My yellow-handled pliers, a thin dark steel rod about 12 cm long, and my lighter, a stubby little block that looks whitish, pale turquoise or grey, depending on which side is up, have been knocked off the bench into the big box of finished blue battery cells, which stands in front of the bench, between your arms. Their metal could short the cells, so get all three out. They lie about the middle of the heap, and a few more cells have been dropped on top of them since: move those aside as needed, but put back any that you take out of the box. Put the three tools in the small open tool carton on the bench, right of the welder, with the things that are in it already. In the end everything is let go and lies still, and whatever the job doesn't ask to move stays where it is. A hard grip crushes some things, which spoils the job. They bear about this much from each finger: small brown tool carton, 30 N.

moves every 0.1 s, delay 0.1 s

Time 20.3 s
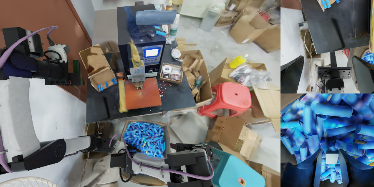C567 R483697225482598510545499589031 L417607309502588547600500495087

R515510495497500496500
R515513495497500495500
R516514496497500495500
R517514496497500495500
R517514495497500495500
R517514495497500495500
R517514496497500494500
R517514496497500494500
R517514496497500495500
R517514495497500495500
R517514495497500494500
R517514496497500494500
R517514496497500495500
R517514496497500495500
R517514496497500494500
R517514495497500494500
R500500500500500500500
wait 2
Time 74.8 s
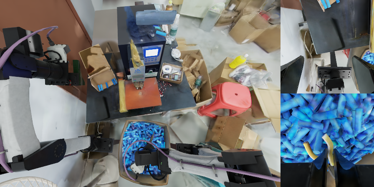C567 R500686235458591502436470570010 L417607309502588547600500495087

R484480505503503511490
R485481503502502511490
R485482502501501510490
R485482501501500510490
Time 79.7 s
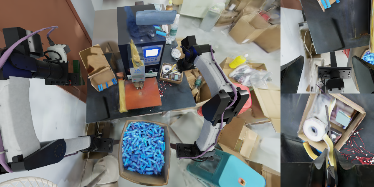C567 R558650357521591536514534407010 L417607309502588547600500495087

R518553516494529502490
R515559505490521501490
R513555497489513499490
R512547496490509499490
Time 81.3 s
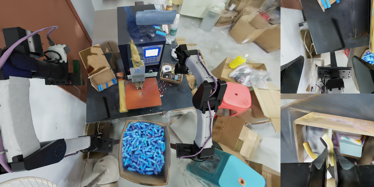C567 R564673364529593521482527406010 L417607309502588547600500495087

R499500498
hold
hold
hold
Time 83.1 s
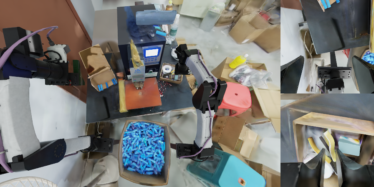C567 R564672363529594520482526405019 L417607309502588547600500495087

R480415498512474506500
R472420496512465508500
R468434494510461508500
R469451494508463507500
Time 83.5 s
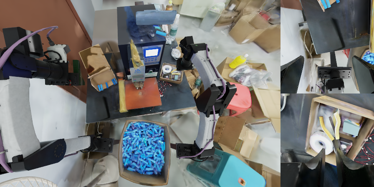C567 R560655362520593531502532405019 L417607309502588547600500495087

R471462495508467506500
R479470497508477505500
R485471500508485505500
R489472502509491505500
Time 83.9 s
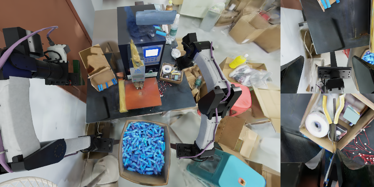C567 R555651359509594534525531408019 L417607309502588547600500495087

R491472504509494505500
R492472504509496504500
R493472504509496504500
R494475504508497503500
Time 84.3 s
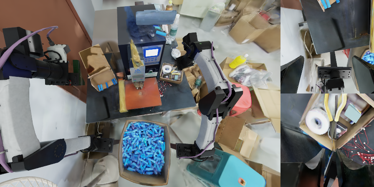C567 R554649359506593537529533410019 L417607309502588547600500495087

R496483503505498503500
R497495502
R499503501
R500504501
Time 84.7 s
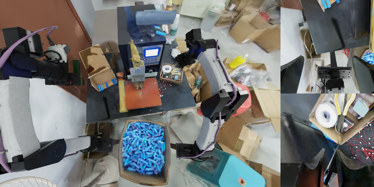C567 R553643360502591542530540413019 L417607309502588547600500495087

R500504501
R500504501
R500504501
R501504501
R501504501
R500504501
R500503501
R500503501
R500503501
R500503501
R500503501
R500502500
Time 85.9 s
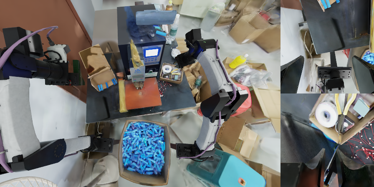C567 R552643360502591542530540413019 L417607309502588547600500495087

hold
hold
hold
hold
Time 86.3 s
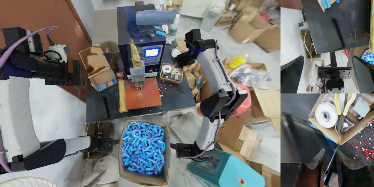C567 R552644360502591542530540413019 L417607309502588547600500495087

hold
hold
hold
hold
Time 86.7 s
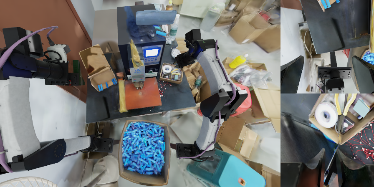C567 R552644360502591542530540413019 L417607309502588547600500495087

done
